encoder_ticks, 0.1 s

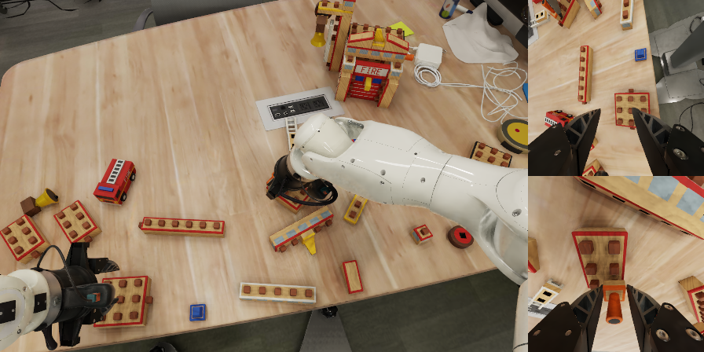R joints -8 -48 -16 -75 -94 -45 -5, 547 -170 60, 30 23 -92, -59 81 1, 31. L joints 45 -17 -36 -124 4 31 -65, 366 186 143, 26 -25 -93, -92 22 -31, 48. Camera 171 -46 744, 50 -12 -86, -24 -97 0
1962,1502,1861,1191,974,1541,1994,31,2564,1850,1643,633,2095,2402,1309,48

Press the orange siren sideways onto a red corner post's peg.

1976,1497,1835,1193,990,1553,1994,0,2564,1850,1643,633,2095,2402,1309,49
